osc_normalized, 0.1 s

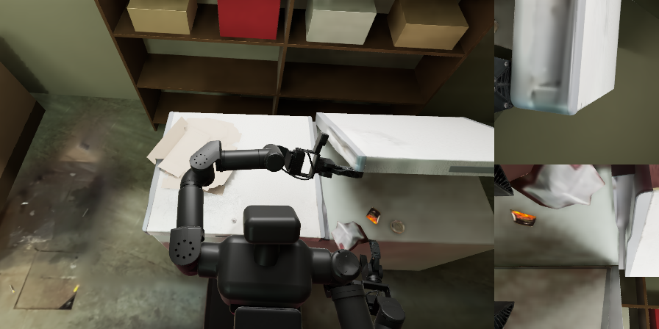R 167 -442 158, 94 -10 -33, 33 -1 94, 108. L 359 -347 404, -6 -99 -13, -74 -4 67, 0. Camera -159 48 1347, 49 3 -87, 7 -100 1

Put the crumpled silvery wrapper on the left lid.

[-0.016, 0.009, -0.042, 0.000, 0.000, 0.000, -1.00, 0.000, 0.000, 0.000, 0.000, 0.000, 0.000, 1.00]
